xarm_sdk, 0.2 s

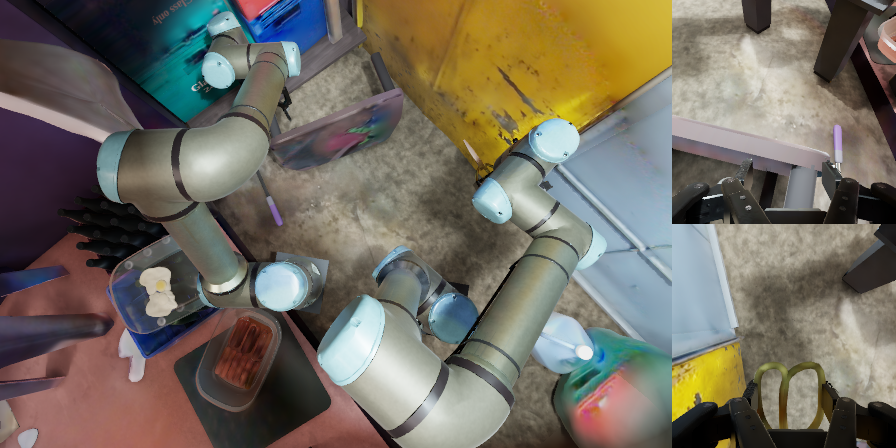R 352 -269 462, 1 0 -100, -61 79 0, 60. L 469 350 345, -42 -32 -85, -67 74 5, 68. Camera 86 10 1391, 10 10 -99, 17 -98 -9
right.set_servo_cartesian([351.9, -269.4, 461.5, -179.8, 0.2, -142.1])
right.set_gripper_position(584)
left.set_servo_cartesian([469.5, 350.1, 345.1, 176.6, -32.1, -136.4])
left.set_gripper_position(660)

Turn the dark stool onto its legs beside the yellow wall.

right.set_servo_cartesian([351.9, -269.6, 461.6, -179.8, 0.2, -142.2])
right.set_gripper_position(491)
left.set_servo_cartesian([473.8, 341.0, 354.3, 175.3, -30.1, -131.3])
left.set_gripper_position(659)
